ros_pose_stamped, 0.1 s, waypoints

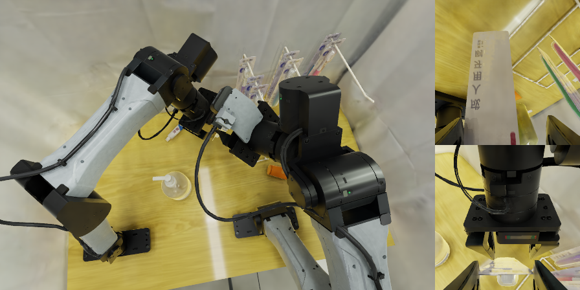R 210 -127 336, 60 53 -60, 76 -62 20, 41. L 264 -111 218, -9 -42 -90, 75 -63 22, 61. Camera 39 -88 723, 32 -4 -95, -14 -99 -1
right_pose: {position: {x: 0.2096, y: -0.1268, z: 0.3360}, orientation: {x: -0.788, y: -0.423, z: -0.435, w: 0.104}}
right_gripper: {position: 0.0409}
left_pose: {position: {x: 0.2641, y: -0.1113, z: 0.2180}, orientation: {x: 0.893, y: 0.392, z: -0.129, w: 0.180}}
left_gripper: {position: 0.0608}

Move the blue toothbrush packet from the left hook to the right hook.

right_pose: {position: {x: 0.2112, y: -0.1279, z: 0.3374}, orientation: {x: -0.788, y: -0.422, z: -0.438, w: 0.091}}
right_gripper: {position: 0.0378}
left_pose: {position: {x: 0.2671, y: -0.0914, z: 0.2488}, orientation: {x: 0.893, y: 0.393, z: -0.130, w: 0.178}}
left_gripper: {position: 0.0616}
